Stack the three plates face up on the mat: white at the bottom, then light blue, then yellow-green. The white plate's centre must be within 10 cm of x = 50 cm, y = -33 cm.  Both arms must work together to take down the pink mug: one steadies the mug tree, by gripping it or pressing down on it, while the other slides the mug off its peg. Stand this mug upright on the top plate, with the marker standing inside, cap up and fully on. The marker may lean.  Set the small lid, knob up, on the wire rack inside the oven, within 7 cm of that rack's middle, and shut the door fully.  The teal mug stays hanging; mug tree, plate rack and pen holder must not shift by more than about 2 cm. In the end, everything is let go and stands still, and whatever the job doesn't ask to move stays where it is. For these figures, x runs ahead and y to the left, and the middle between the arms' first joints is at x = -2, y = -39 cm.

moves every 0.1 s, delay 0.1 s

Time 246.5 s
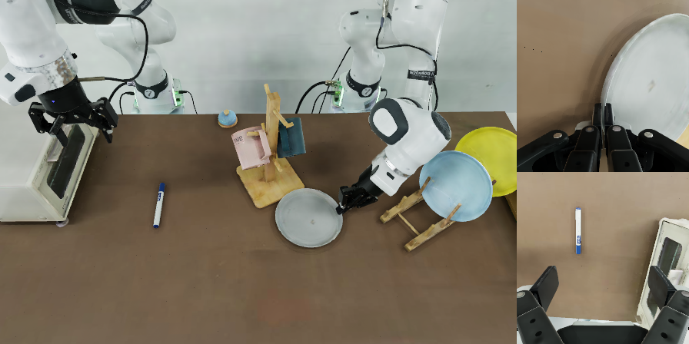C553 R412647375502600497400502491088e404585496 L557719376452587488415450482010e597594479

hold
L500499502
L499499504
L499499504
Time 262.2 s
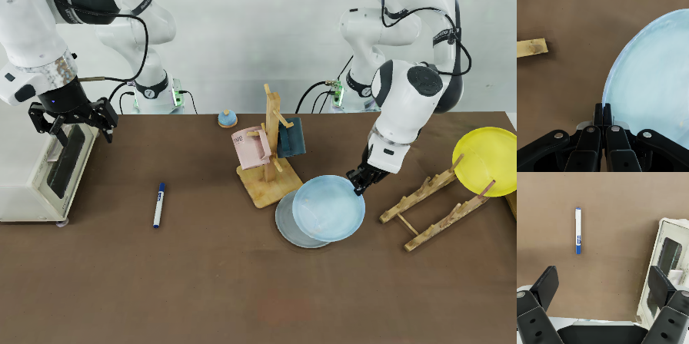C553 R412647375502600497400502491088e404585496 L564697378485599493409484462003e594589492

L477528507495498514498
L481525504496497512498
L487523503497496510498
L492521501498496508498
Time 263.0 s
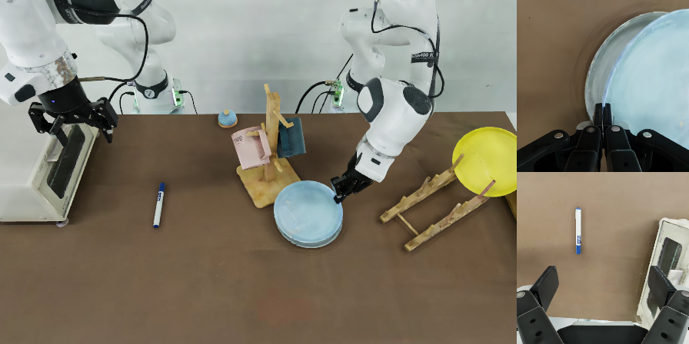C553 R412647375502600497400502491088e404585496 L555710379470595490411469467003e593590488

L502508501499494503498
L502508501499494504498
L502509502499495504498
L502511502499495503498
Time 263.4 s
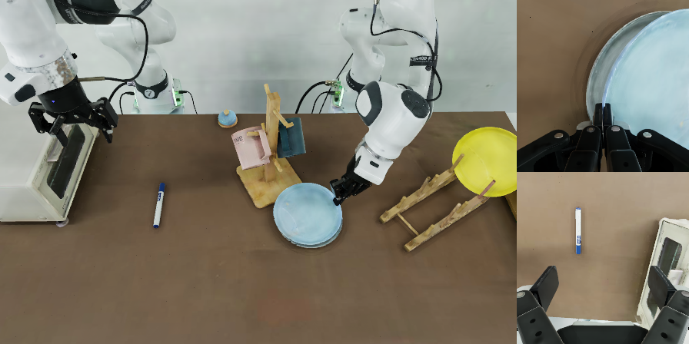C553 R412647375502600497400502491088e404585496 L555712379470595490411469467003e593591487

L502509502499494503498
L502507502499494503498
L502504502499494503498
L502502502499494503498
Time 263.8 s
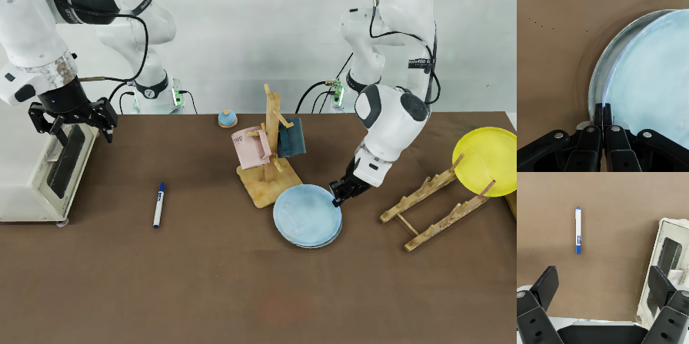C553 R412647375502600497400502491088e404585496 L555714379470595490411469467003e593591486

L502502502499494503497
L502502502499494503497
L503502502499495502497
L503501502499497501497
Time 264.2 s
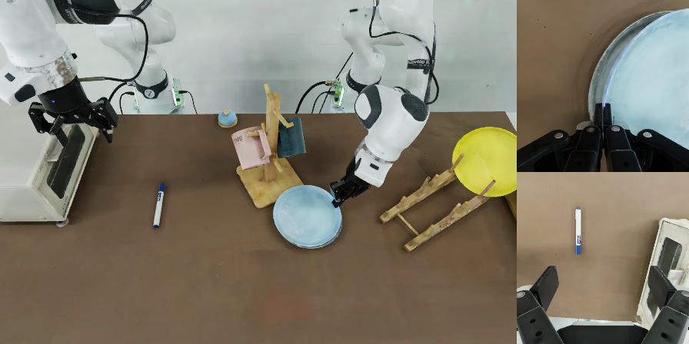C553 R412647375502600497400502491088e404585496 L555715379469594489412467465003e593591486

L502499502
L500497502500500501516
L499496502500500501516
L499496502500501500516
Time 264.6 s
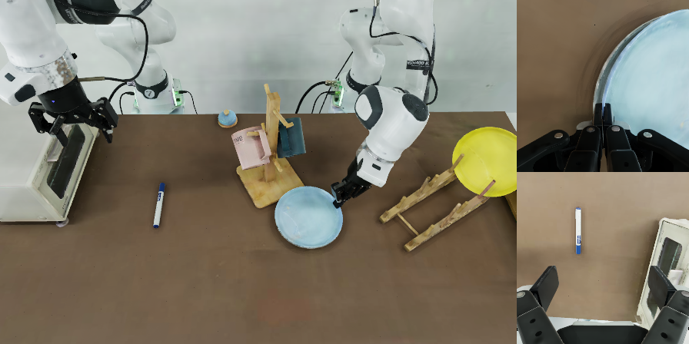C553 R412647375502600497400502491088e404585496 L556716379468594487414466463003e593591485

L500496502
L500497502
L500498502
L500500503
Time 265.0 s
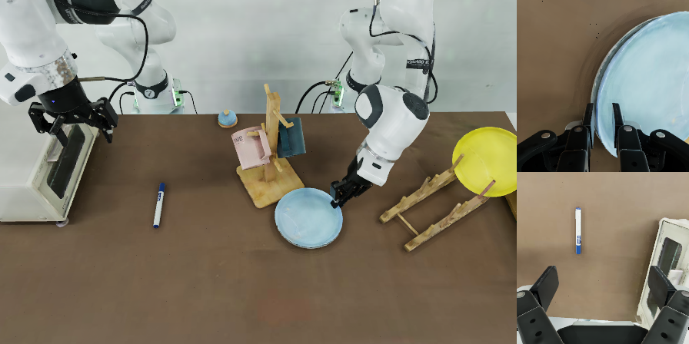C553 R412647375502600497400502491088e404585496 L555715379468594487414465463019e593591486

L501501503
L501501503
L501501502
hold
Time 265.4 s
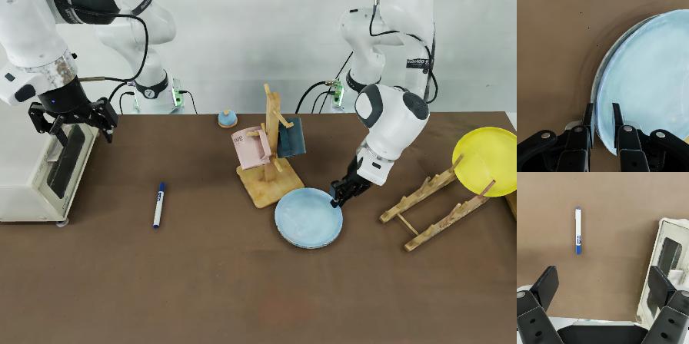C553 R412647375502600497400502491088e404585496 L555715380468594487414465464019e593591486

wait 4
L503495501
L505490501
L508476502
L510464503
